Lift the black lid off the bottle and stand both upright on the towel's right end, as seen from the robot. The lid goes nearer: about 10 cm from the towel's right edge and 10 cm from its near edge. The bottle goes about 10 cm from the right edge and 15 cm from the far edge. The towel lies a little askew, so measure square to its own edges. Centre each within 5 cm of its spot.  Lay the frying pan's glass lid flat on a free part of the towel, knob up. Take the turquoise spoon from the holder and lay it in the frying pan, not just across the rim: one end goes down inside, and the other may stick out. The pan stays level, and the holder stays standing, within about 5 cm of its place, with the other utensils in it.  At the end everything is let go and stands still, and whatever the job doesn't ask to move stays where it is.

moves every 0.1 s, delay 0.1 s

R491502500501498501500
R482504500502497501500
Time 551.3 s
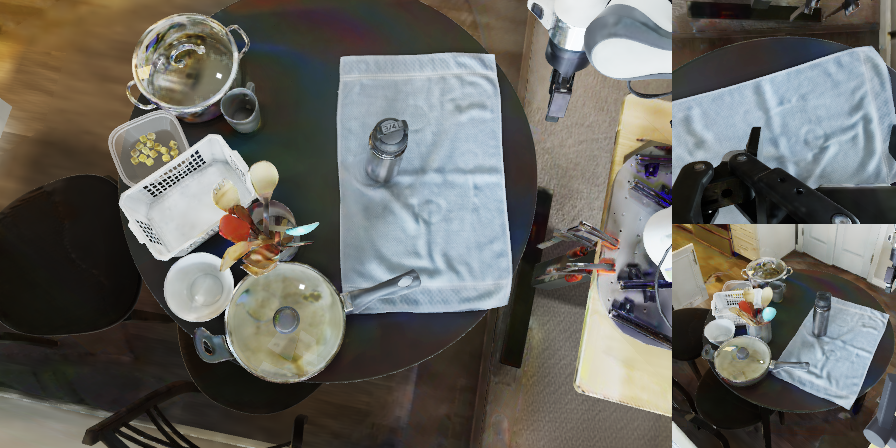C578 R600744359512596473476477406089e685640313

R463507501503493503500
R446510502505490504500
R428514503506487505500
R416517504506486506500
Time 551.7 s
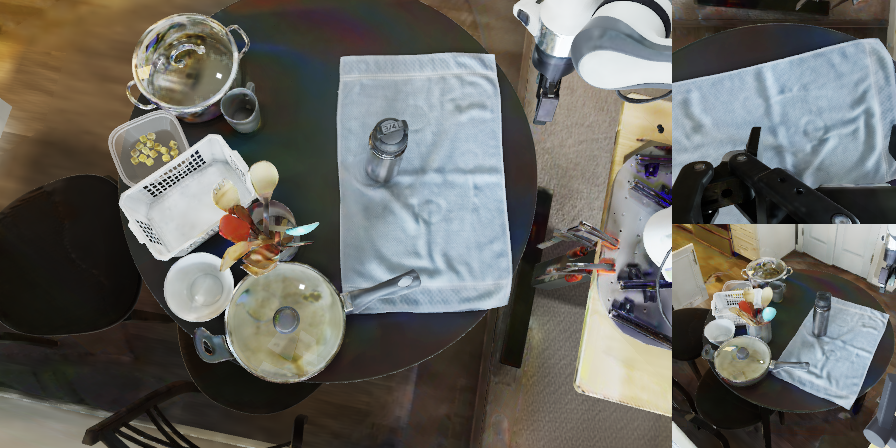C578 R590746359511597479483481403089e679641314

R409520505506484506500
R407521506507484506500
R408523507507484506500
R409523507507484506500
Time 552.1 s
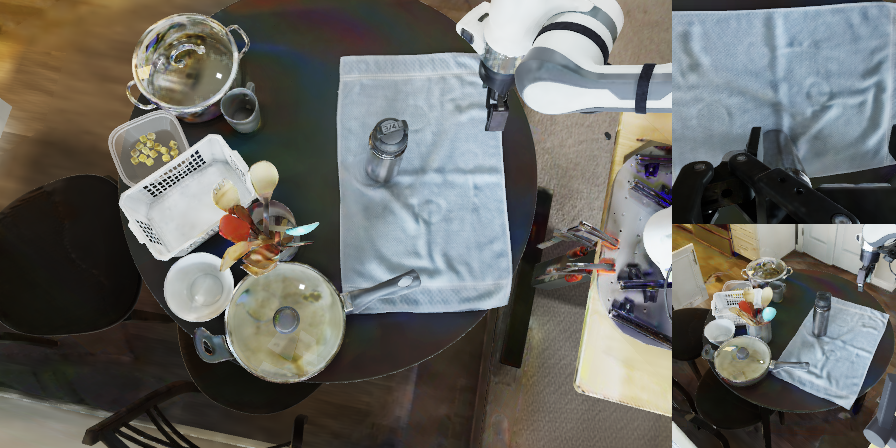C578 R565752359508599488499488401089e663645316

R415523507506485506500
R421523507505486506500
R431522507505487505500
R438520507504489505500
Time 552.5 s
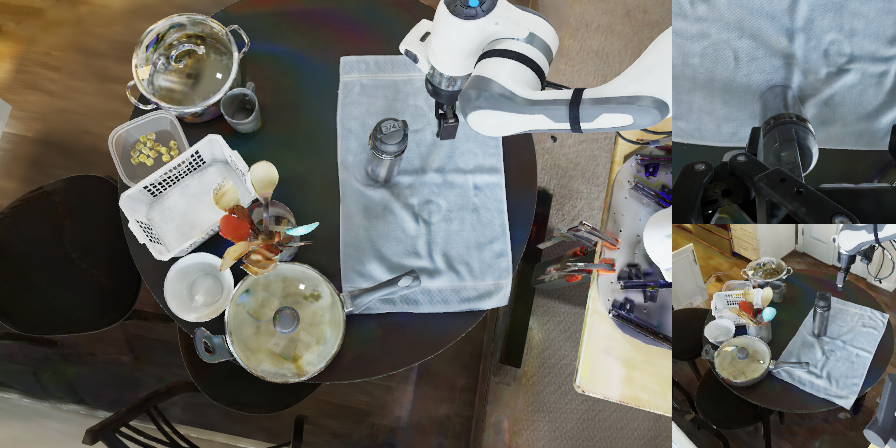C578 R544759359504600495514495401089e647651318

R448518506504490504500
R456515505503492504500
R466511505503493503500
R473508504502495502500
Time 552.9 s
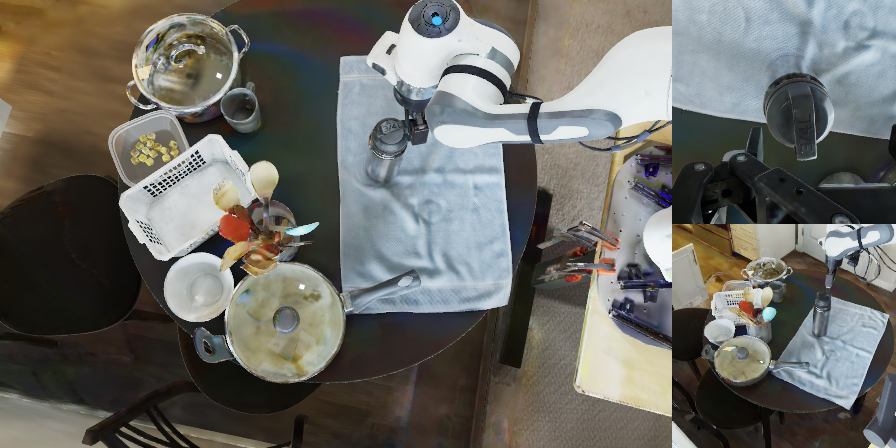C578 R533764360501600498521498402089e638657318

R481503504502496502500
R486501504501497502500
R490499503
R491498503
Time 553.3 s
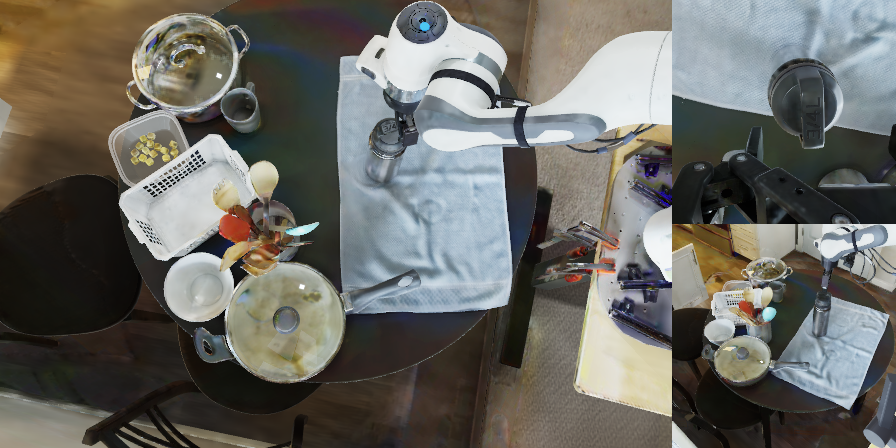C578 R530765360501600499523499403089e635659319

R492498503
R492499503
R494500502
R496501502
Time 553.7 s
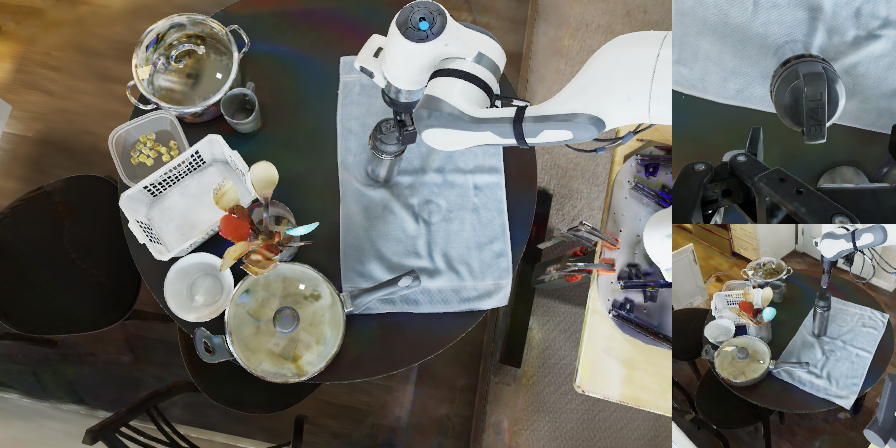C578 R529765360500600500524500403089e635659319

R498501501
hold
hold
hold
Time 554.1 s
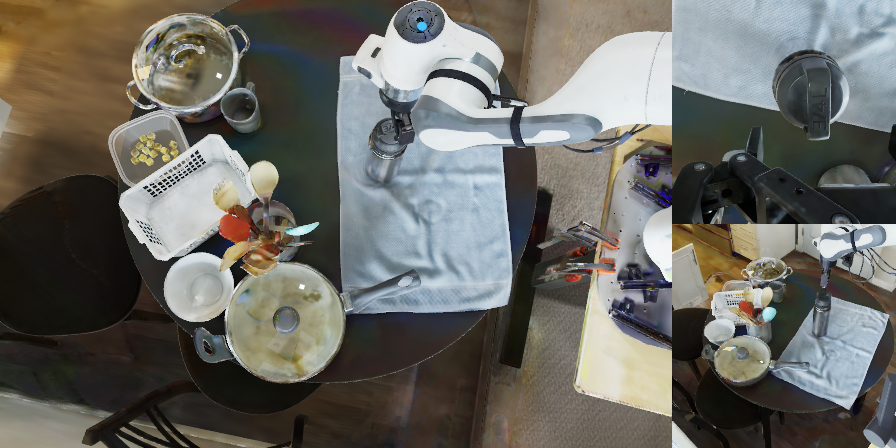C578 R528765361500600500525500403089e634660319

hold
R501507500500500500460
R501515499500499500460
R501525499500498500462
R502532498500497500473
